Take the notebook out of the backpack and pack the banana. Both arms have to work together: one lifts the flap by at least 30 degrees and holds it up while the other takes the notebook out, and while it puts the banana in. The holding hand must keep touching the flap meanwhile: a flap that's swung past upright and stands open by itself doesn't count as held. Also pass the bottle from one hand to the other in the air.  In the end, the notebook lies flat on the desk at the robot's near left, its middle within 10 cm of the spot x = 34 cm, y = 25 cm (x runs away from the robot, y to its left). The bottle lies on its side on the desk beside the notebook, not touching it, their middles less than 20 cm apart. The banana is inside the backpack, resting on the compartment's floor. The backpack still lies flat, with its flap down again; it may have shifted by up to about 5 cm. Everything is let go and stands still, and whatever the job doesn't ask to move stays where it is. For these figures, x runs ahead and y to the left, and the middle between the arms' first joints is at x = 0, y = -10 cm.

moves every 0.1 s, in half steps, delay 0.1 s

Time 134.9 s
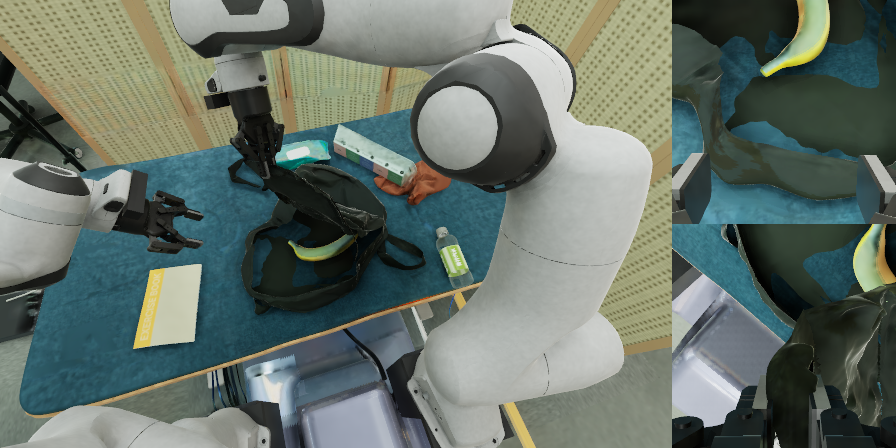C559 R461629354518585451556532576013e540550313 L415650336564575515522502402062e429534245

R477546455524498487490 L369464495493502516500
R480548459526498487490 L369464495493502516500
R480550461528498485490 L369464495495500515500
R478552461526498485490 L368464493494500513500
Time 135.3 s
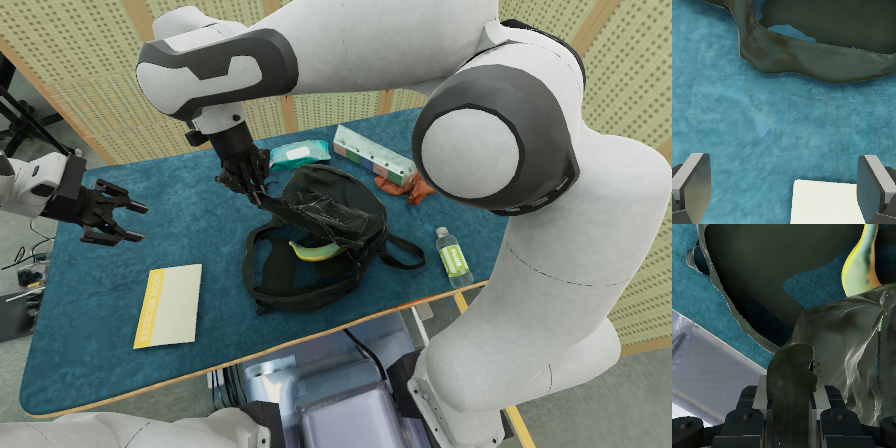C559 R456639344528590468558511581013e536547306 L387642335555583513522501402062e428536252

R479556465526500485490 L369464495495502515500
R482558469526500487490 L367464497495502515500
R482560471526498485490 L377466497496500513500
R483562473526498485490 L385468494496500511500
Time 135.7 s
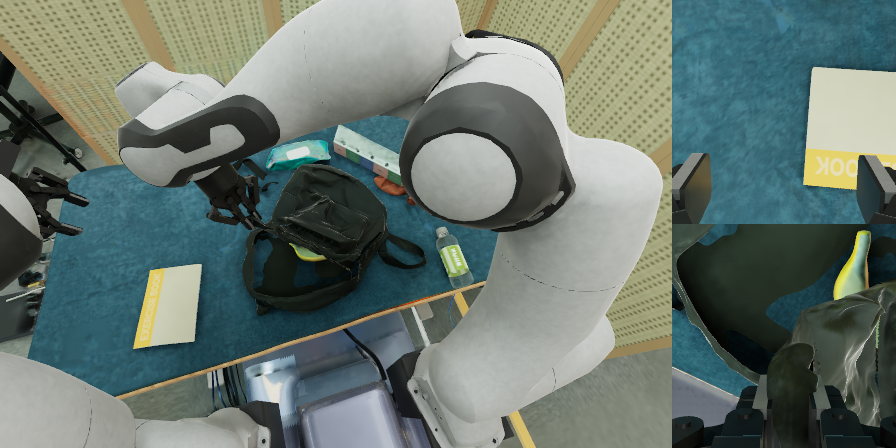C559 R452650336537591484558490581013e531547303 L360635334545589511521501402062e425540263

R482562479526500485490 L420476497498500509500
R484562483526500485490 L449484500
R488548488520498488490 L482494501
R491534494515498491490 L491498498
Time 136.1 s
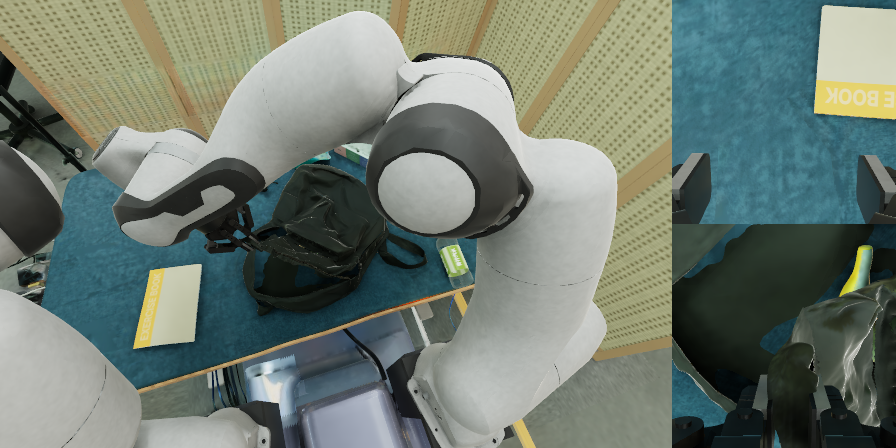C559 R450663331547588500556471578013e524551303 L347632334541590510522501402062e422544270

R494512503506500497490
R497502507
R497498507
hold
